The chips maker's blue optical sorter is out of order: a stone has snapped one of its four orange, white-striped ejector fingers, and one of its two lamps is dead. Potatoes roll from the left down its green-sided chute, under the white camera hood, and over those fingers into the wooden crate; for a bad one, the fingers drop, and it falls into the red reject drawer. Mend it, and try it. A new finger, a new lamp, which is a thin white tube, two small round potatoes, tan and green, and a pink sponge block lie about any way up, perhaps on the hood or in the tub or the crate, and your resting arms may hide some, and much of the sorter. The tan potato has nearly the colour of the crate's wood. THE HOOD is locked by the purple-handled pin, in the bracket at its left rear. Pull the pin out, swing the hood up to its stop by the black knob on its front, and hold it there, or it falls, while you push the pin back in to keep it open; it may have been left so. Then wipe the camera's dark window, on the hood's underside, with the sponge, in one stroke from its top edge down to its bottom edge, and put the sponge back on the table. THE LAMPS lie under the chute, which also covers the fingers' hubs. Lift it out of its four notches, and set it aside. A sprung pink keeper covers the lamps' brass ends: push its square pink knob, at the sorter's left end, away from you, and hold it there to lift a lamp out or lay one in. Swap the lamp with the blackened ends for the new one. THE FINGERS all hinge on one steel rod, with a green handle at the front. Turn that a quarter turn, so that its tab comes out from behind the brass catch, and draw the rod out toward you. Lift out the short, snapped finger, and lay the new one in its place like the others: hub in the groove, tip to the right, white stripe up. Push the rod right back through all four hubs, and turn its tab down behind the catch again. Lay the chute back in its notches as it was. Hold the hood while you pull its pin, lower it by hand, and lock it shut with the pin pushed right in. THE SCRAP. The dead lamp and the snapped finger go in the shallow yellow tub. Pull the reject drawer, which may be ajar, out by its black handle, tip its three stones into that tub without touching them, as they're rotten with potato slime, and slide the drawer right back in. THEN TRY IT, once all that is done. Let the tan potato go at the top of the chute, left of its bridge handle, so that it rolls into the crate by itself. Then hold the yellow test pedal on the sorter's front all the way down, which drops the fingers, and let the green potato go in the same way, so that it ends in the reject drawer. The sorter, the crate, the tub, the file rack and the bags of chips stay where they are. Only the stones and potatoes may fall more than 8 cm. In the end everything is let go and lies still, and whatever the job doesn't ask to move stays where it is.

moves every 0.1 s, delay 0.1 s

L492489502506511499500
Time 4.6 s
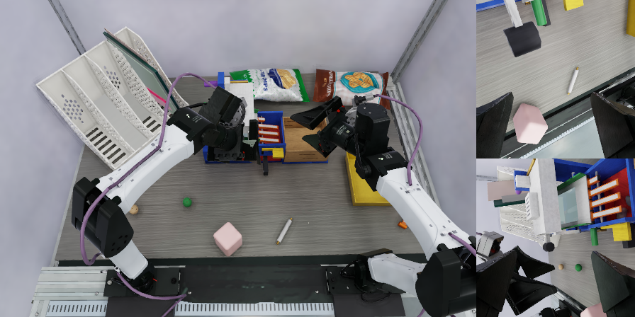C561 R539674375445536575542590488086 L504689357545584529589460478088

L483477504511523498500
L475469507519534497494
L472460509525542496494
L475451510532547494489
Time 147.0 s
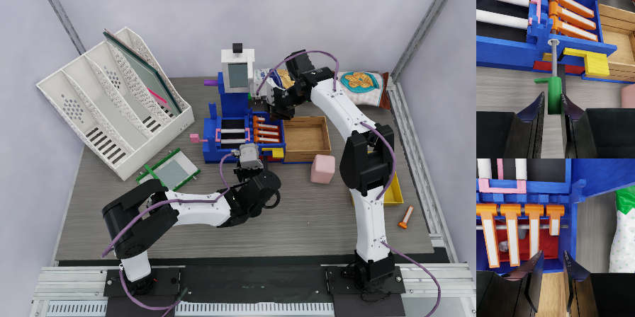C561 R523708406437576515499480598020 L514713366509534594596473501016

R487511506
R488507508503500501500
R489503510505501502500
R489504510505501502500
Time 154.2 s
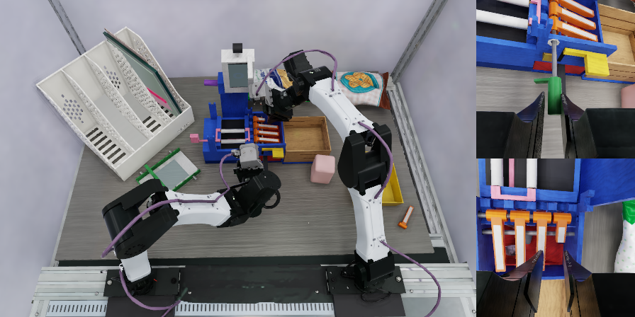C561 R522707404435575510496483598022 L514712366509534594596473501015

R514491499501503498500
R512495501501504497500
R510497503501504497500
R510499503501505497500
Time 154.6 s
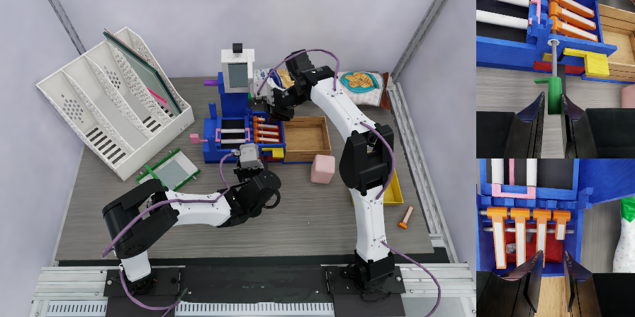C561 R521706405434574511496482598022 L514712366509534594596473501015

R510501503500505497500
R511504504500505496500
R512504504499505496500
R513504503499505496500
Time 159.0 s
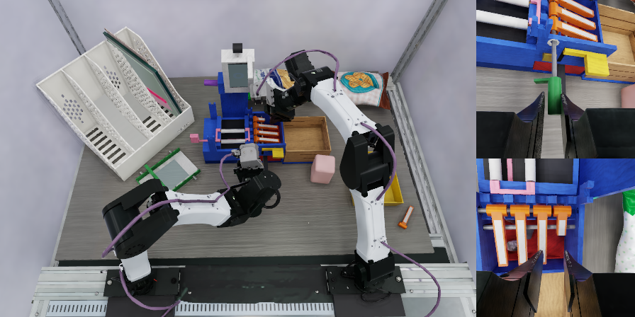C561 R523707405437576513499482598022 L514712366509534594596473501015

R497501504
R497501504
R497501504
R497501504
R497501504
R498501505
R498501505
R498501504
R498501504
R498501504
R498501504
R498501504
R498501504
R498501504
R498501504
R498501504
R498501504
R498501503
R499501503
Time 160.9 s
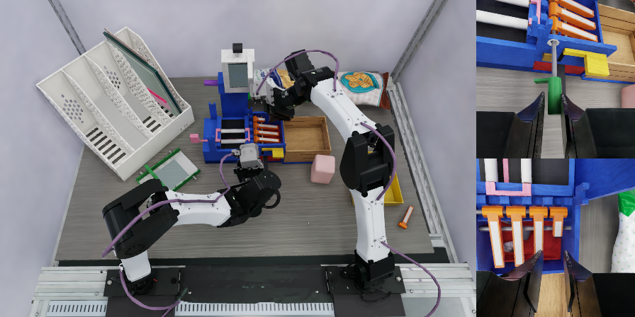C561 R523706405436576514499481598022 L514712366509534594596473501015

R499501502
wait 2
R496506502 L500500501
R493512504
R491515504
R490516503
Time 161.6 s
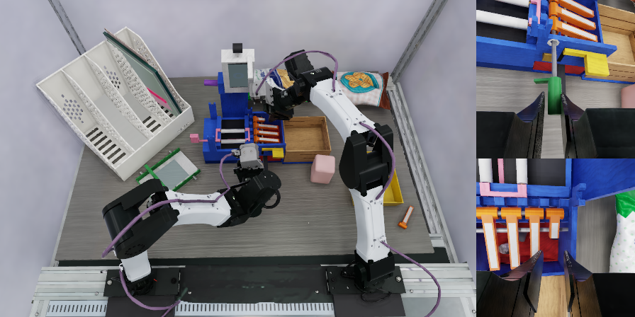C561 R522708407436575515499480598022 L514712366509534594596473501015

R489514501
R487513499
R487513497
R488513497
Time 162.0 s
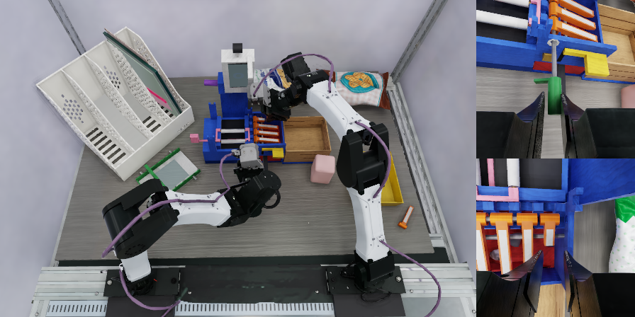C561 R520711408436575515499479598022 L514712366509534594596473501015

R490511497
R491512497
R491513496498501499500
R491512496
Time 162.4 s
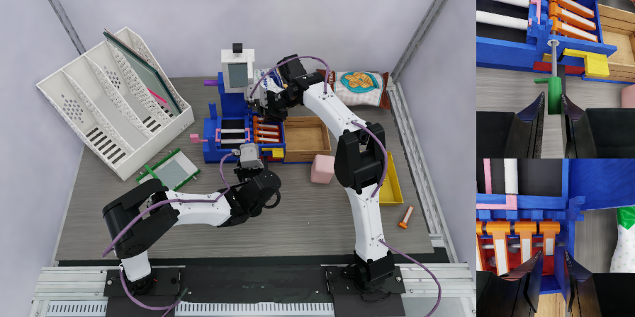C561 R518713409436575515499479598022 L514712366509534594596473501015

R493510497
R495510497
R496508496
R497507496
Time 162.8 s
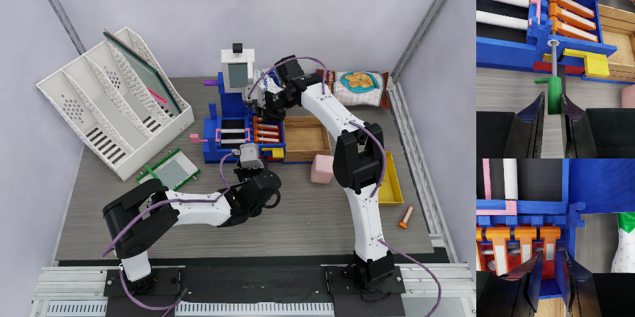C561 R517713409436575516499479598022 L514712366509534594596473501015

R497507496
R497507496
R497507496
R497507496
R497507496
R497507496
R497507497
R497506497
R497506496
R497506496
R497506496
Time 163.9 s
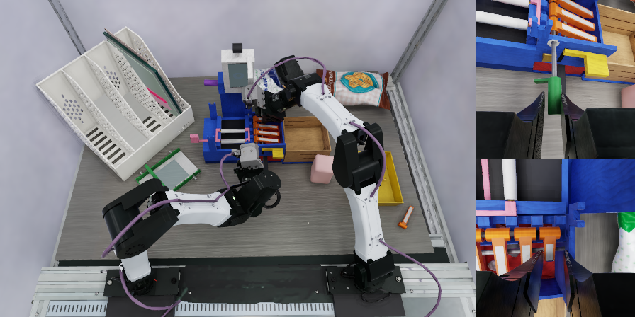C561 R517714409437576516500479598022 L514712366509534594596473501015

R497506497
R497506496
R497505497
R497505497
R497504497
R497504497
R497504496
R497504497
R498504497
R497504497
R497503497
R497504497
R498503497
R498503497
R497504497498499501478
R497503497498499501478
R498503497498499501486
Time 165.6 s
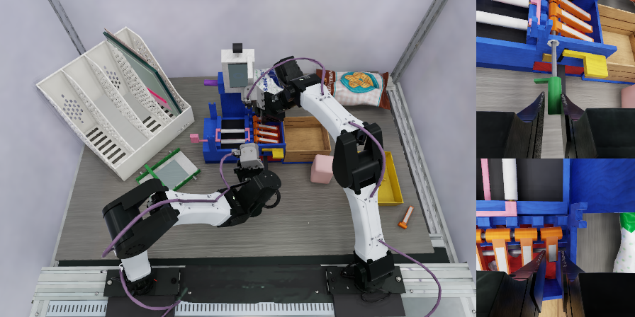C561 R517714408437576516500480598013 L514712366509534594596473501015

R498503498499499501488
R497503498499499501488
R497503498499499501488
R496502497499498502490
R494501496498498503490
R496502497499498502490
R498503498499499501490
R498503498
R498503498
R498503498
R497503498
R498503498
R498503498
R498503498
R498503498
R496492497500497501490
R494480496500495502490
R495476495500495502490
R495471494500496502490
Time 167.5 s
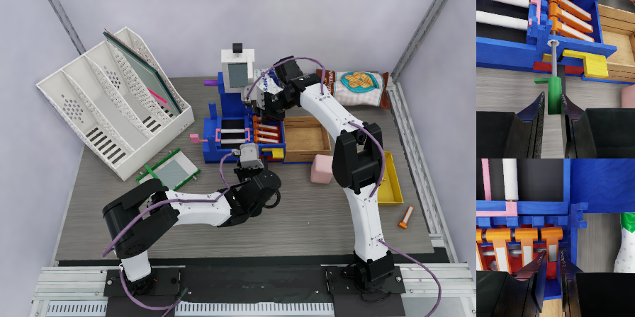C561 R517713409437576515499480598013 L514712366509534594596473501015

R496468494501496503490
R499468493500497502490
R512467491
R524468487499499501490
